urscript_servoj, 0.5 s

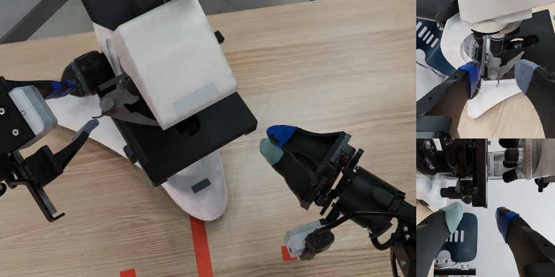R joints 21 19 -18 47 -62 -31 57, 391 -88 173, 68 73 0, 1 -1 100, 38. L joints -49 -48 53 72 -30 -39 -7, 416 110 272, 53 -76 -38, -85 -42 -34, 35. Camera 131 23 824, 39 -6 -92, -15 -99 0
servoj([0.3654, 0.3229, -0.3080, 0.8180, -1.0770, -0.5422, 0.9897]) # right
rq_move(158) # right
servoj([-0.8625, -0.8337, 0.9308, 1.2635, -0.5178, -0.6852, -0.1180]) # left
rq_move(165) # left

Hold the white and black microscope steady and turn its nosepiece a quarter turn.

servoj([0.2053, 0.4392, -0.2058, 1.1518, -1.0547, -0.3786, 0.9786]) # right
rq_move(156) # right
servoj([-0.9553, -0.9264, 1.0193, 1.3754, -0.6801, -0.6416, -0.0250]) # left
rq_move(161) # left
